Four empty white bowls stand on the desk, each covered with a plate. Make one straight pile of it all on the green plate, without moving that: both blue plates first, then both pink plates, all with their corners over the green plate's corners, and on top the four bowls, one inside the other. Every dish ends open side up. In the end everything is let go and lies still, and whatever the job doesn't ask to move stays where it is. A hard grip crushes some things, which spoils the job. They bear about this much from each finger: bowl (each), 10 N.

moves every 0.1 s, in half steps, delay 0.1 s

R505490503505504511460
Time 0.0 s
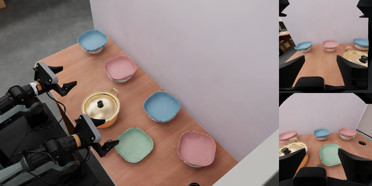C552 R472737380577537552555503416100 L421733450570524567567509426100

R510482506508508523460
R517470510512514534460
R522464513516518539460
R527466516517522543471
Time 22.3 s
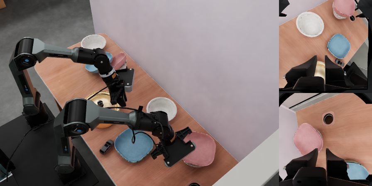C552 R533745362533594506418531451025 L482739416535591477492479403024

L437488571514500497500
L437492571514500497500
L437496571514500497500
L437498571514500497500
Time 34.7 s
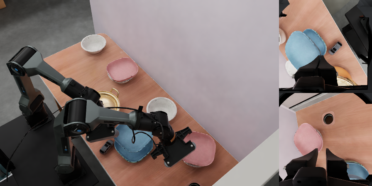C552 R533745362533594506419531451025 L473751383531595495405531496003

L508514490501506498498
L506508492
L507508494
L505508497
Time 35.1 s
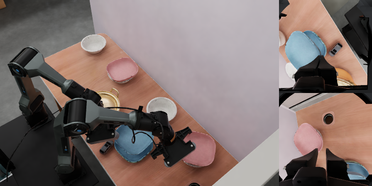C552 R533745362533594506419531451025 L473752381531595494405531497003

L503508497
L504508499
L502506500
L500504500
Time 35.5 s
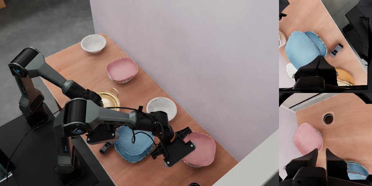C552 R533745362533594506419531451025 L474752381532594494405532498003

hold
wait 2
R507510496498502499500 L496512499
R513522493 L495522495
R516532488497504497500 L494530493500500502498
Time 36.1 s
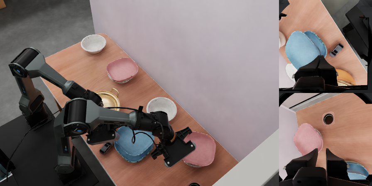C552 R534746362533594505419531451025 L474754381532595494405532499003

R518538487497504497500 L496532491
R518534489497504497500 L498530492
R518532489 L499526494
R515526492 L500522498
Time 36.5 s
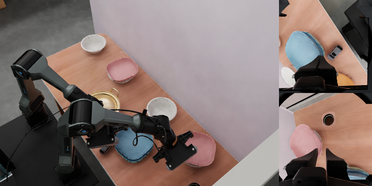C552 R536751361534594503419532451025 L473758380531595494405531499003

R511522493 L500516498
R507514494 L502512500
R505508495 L502506500
R503504495500504498475 L500502500500498502514
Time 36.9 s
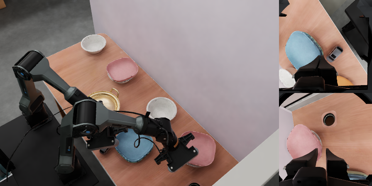C552 R537754361535594503419532451025 L473761380531595494405531499003

R502502493500504500475 L500502500500498502508
R502502493500504500489
R501502496
R501502496
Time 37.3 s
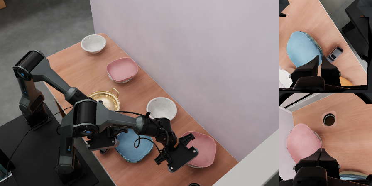C552 R538755361535594503419532451003 L473762380531595494405531499011

R501500496
hold
R500484498 L492484502
R500468498 L486466503
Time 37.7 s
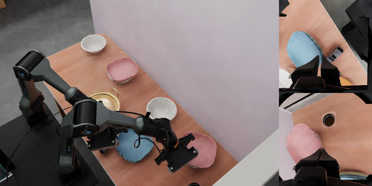C552 R538755360535594502418532452003 L473761380531595495405531499011

R500442498 L498442527500502500514
R502418500 L514424548499502496514
R502428501 L516440541497502497508
R503450503 L508466525
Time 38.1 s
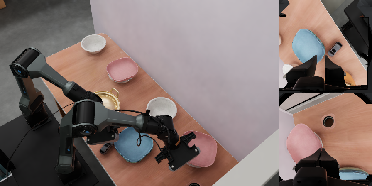C552 R538749360533594502417530452003 L474754384530595496405530500024

R501474504 L499486506
R499482504 L498492500
R501482504 L498492500
R501482504 L500492500
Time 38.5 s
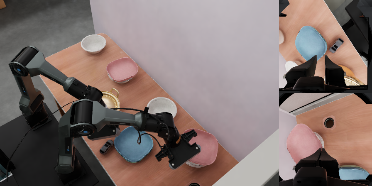C552 R538746359533594502417530453003 L474752386530595495405530500024

R501484504 L500494500
R503488503 L499496502
R503494503
R501498504
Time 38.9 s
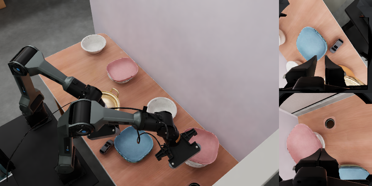C552 R538744360535594502418531452003 L474751385531595494405531500024

hold
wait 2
R482498502500486500498 L497492513496488501500
R464496503500474500498 L494480524492476500500
R443496502500462500498 L491470537485462499500
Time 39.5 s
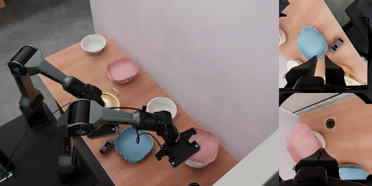C552 R537743360535594503420531449003 L474750386531595494405531497024

R434502500500456500498 L491466546481456498500
R432506498500454500498 L490468550479452499500
R432508498500452498498 L490470550479452499500
R432510498500452498498 L488472550479452499500
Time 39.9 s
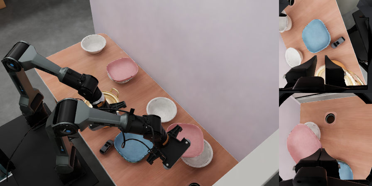C552 R526742360532594512435531431003 L473744394534594493409531472024

R430512499500452498498 L488472552479452499500
R432516500500452500498 L488476552479452499500
R430520501500452500498 L489478554479452499500
R432522500500454502498 L489480554479452499500
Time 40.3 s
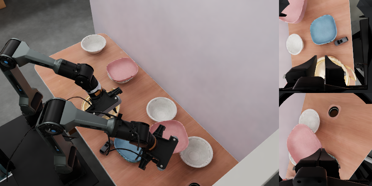C552 R514743360529593522460532414003 L471739404538592492422527443024

R434524500500458502498 L487482557479452499500
R438524501501462504498 L487484557479454499500
R443524502501464504498 L487488557479454499500
R447524503501466504498 L488490559479452499500
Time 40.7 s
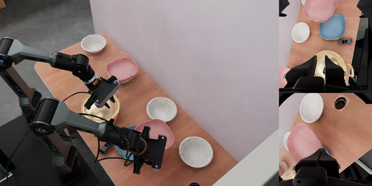C552 R504746360523593528481532407003 L469736414541591493440521423024

R451524502500470502498 L488492559479452499500
R455522501500474502498 L488494559479452499500
R459522502501476504498 L490496558479454499500
R465520500501480504498 L490498558479454497500
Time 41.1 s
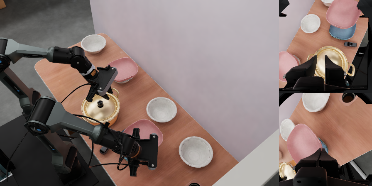C552 R499748360520593530495532405003 L467735423543590494460513409024

R467520502503482503498 L488498559479452497500
R472516503503486503498 L488500559479452497500
R476516502503490503498 L490502560479452497500
R482512502503494505498 L492504560479452497500
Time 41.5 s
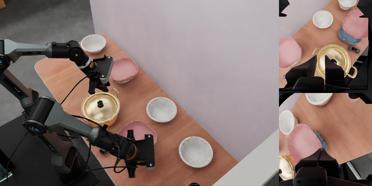C552 R495750360517593532505531405003 L464735433545589496485503401024

R486510501 L492504560479452497500
R490508502 L492506562479452497500
R490508502 L492510562481452497500
R492508502 L492514562479452497500
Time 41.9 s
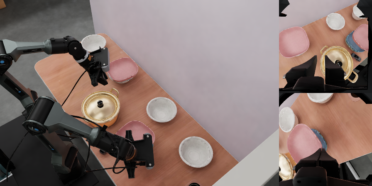C552 R494750360516593532508532405003 L462735443547588498511492401024

R492508502 L495518563479452497500
R492508502 L495520563479452499500
R494506501 L495520563481452498500
R496504501 L495520565481452498500
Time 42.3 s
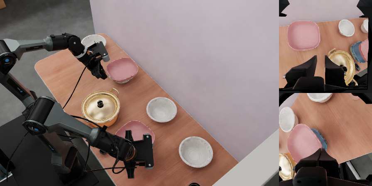C552 R494750360515593533507532406003 L460737452548588501537481409024

L496518567481452497500
L496518567481452497500
L496516567481452497500
L496516569481450497500
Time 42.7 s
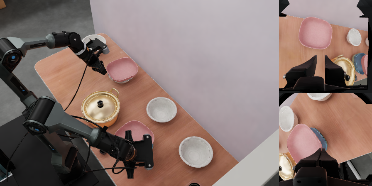C552 R493751360514593533506533406003 L457740462547588503558471424024

L496518569483450496500
L498518566483452496500
L498516560485458496500
L500512549489466497500
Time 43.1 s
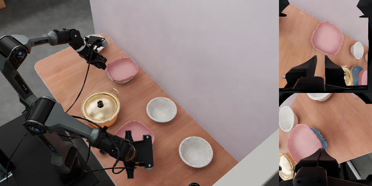C552 R493751360514593533506533406003 L455743471546588506576464446024

L500510543491472498500
L501510537493476498500
L502510533493480498500
L501508531496482499500
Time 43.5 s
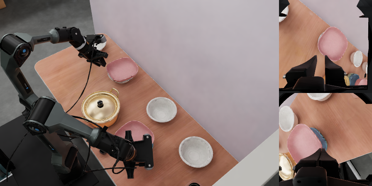C552 R493751360514593533506533406003 L454745476546589508583461460024

L503506528496484499500
L502506526496484499500
L503508528496486499500
L502508524498488499500
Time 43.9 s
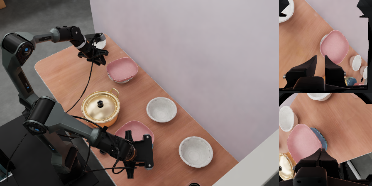C552 R493751360514593533506533406003 L454746479545589508585459468024

L503504520500492498500
L503502514500494500500
L505502511
L505502511
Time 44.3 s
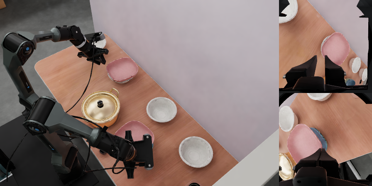C552 R493751360514593533506533406003 L454746481545589509586458472024

L504504509
L504504507
L503502505
hold
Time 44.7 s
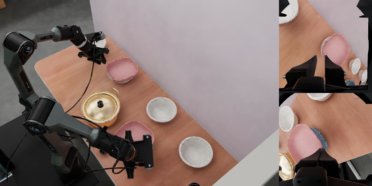C552 R493751360514593533506533406003 L454747482545589509587458473024

hold
hold
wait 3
R500510502 L504510501502500500500
R500522502498500499498 L509522502
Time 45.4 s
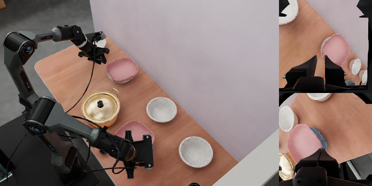C552 R493751360514593534506533406003 L455747482545589510587459473024

R501530504 L515532503504500499500
R503532505 L516540498504500499500
R507530504495498497498 L516538498
R507528502495496497498 L514534499502500500500
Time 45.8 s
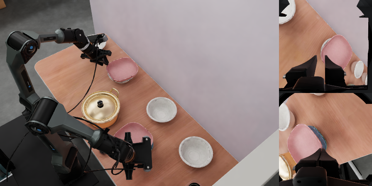C552 R492756361513593533504533406003 L457752483545588513587459472024

R508522500497496497498 L510528500
R506518501 L508524498
R506512501 L505518497
R506508501 L503512495
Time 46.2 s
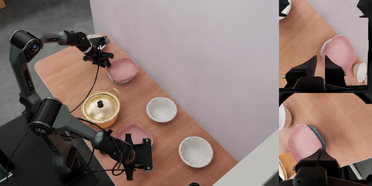C552 R492759361513594533505532406003 L459755484545588514587460471024

R504504501497498497514 L501508494498502500475
R504502501497498497509 L499506494498502500475
R504502499497498497505 L499506494498502500489
R504500499 L499506494
